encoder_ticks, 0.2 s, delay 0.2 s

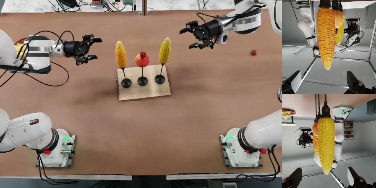R joints 4 13 4 -121 79 80 45, 431 -180 369, -40 92 -1, -92 -40 0, 89. L joints 20 5 -22 -143 -90 76 -34, 382 223 374, -16 -96 22, 99 -16 1, 89. Camera -102 16 1030, 36 2 -93, 0 -100 -2
2089,2195,2093,675,2946,2954,2564,89,2272,2101,1800,423,1029,2914,1658,89

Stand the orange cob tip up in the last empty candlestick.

2089,2195,2093,675,2946,2954,2564,89,2281,2085,1793,413,1023,2919,1649,89
